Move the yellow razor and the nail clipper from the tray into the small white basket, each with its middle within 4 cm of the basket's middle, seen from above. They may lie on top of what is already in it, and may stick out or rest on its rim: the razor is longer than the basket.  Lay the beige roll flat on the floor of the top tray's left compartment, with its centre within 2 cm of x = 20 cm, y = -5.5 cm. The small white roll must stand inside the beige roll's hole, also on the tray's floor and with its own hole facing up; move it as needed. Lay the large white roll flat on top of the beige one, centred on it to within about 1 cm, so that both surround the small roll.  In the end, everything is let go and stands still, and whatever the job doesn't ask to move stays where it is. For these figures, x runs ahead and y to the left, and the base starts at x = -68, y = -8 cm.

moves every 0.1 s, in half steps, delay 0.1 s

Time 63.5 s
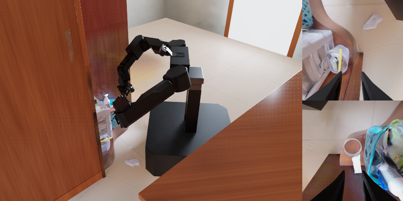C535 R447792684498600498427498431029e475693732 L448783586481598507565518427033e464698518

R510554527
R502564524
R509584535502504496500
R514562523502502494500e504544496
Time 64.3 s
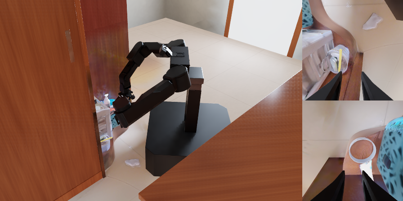C535 R447813692500600499427499432029e476706730 L448783586481598507565518427033e464698518

R507542512
R511530511
R513526509
R510526505
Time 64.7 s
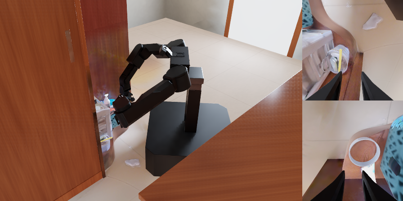C535 R447818693499600499426499433029e475709728 L448783586481598507565518427033e464698518

R510528505
R514528505
R513526507e508524499
R512526505e508524499
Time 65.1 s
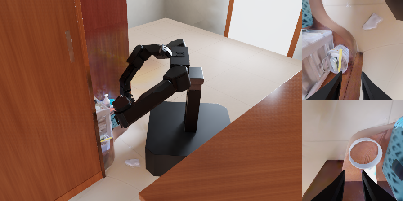C535 R447821694499600499426499432029e475711727 L448783586481598507565518427033e464698518

R512522501
R506512500
R502508500
R504506500
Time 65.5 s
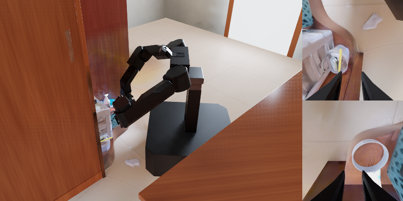C535 R448823695500600500426500432029e476713727 L448783586481598507565518427033e464698518

R506506500
R506506500
R506506500
R506506500
R504504500
